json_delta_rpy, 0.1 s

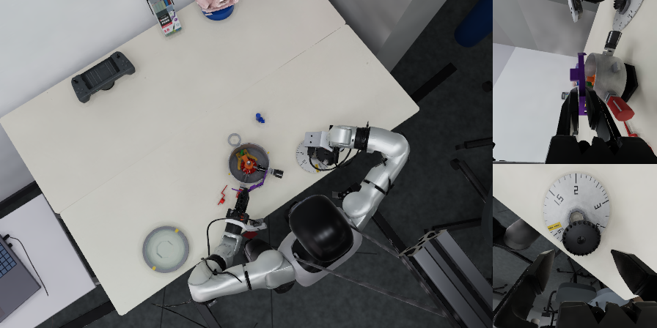R 200 -229 67, -1 0 -100, 72 -69 -1, 81. L 230 74 122, 62 -78 -5, -17 -7 -98, 9. Camera 76 163 1440, 17 -10 -98, -56 -83 -1

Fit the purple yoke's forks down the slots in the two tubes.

{"right": {"grip": 1.00}, "left": {"position": {"x": -0.2, "y": -5.7, "z": -1.3}, "rotation": {"roll": 1.4, "pitch": -3.0, "yaw": 0.6}, "grip": 0.00}}
